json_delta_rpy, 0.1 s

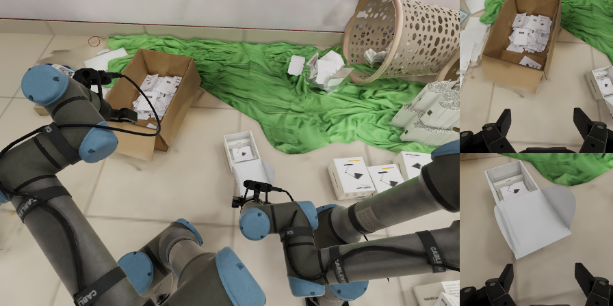R 257 -58 138, 55 -10 -83, -18 -98 -1, 85. L 388 359 420, 45 -4 -89, 1 -100 5, 88. Camera -105 25 1048, 53 1 -85, 1 -100 0

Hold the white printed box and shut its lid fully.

{"right": {"grip": 0.97}, "left": {"position": {"x": 16.7, "y": -8.1, "z": -8.0}, "rotation": {"roll": -2.2, "pitch": 2.7, "yaw": 0.2}}}
